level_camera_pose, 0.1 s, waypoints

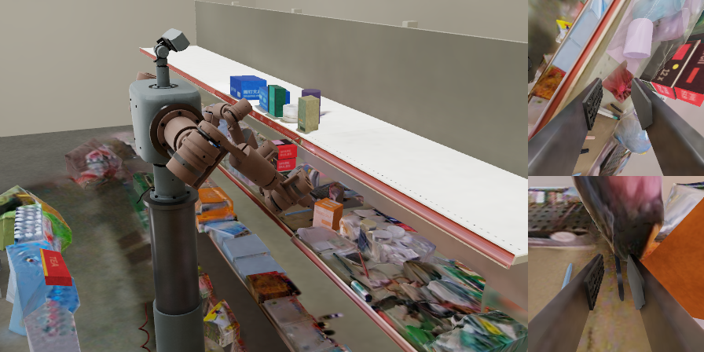R 194 801 1850, 70 64 31, 40 1 -92, 27. L -43 757 2144, 27 82 51, 39 -58 72, 35. Camera 852, 0 34 94, 100 0 0
R548700713570564531540501408027 L489689786527582551539442572035

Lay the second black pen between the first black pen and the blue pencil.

R549705712566564539550501413028
